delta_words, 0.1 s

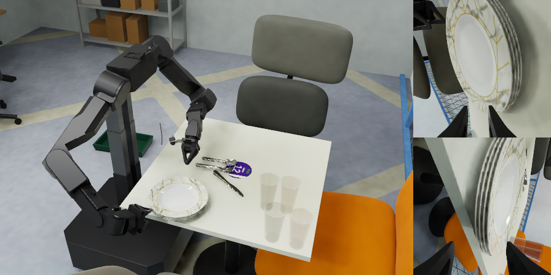R -231 1166 1158, 54 47 70, 29 -88 37, 50. L -86 1114 1440, -21 54 -81, 19 84 51, 19. Camera 1221, 0 56 83, 100 0 0

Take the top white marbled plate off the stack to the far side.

R right 3 down 3 away 3 tipaway 0 close 1 L right 1 down 2 near 1 tipaway 0 open 1
